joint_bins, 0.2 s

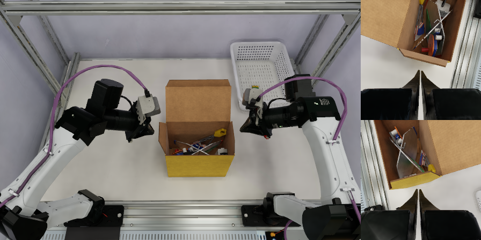R joints 2 67 73 -74 -52 -64, 211 -187 269, 20 80 -57, 97 -24 -1, 0. L joints -30 64 68 -49 35 29, 206 94 267, 22 -78 -58, -96 -28 0, 0. Camera -167 1 954, 51 1 -86, 0 -100 -1

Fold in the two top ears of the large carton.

141 125 124 143 133 146 0 116 132 130 135 120 118 0
